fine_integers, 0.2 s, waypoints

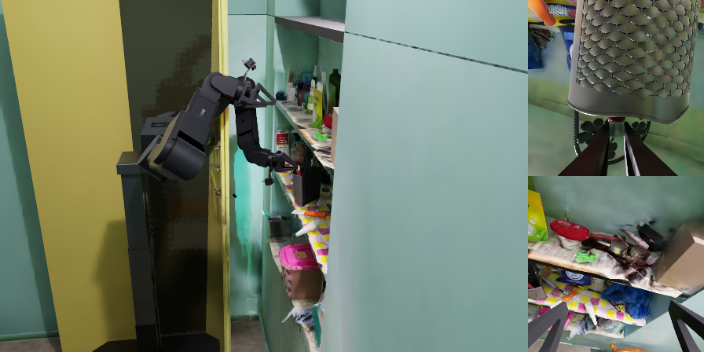R 345 -303 459, 93 0 -37, 10 -96 27, 99. L 499 -4 142, 89 -40 -21, 39 92 -8, 13. Camera 128 -1757 758, 13 93 -34, 99 -14 0
34548,-30290,45861,24466,3572,16585,9937,49908,-440,14247,3019,17683,-3651,1342

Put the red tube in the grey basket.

34548,-30290,45861,24466,3572,16585,9937,49937,-261,14144,2944,17715,-3652,0
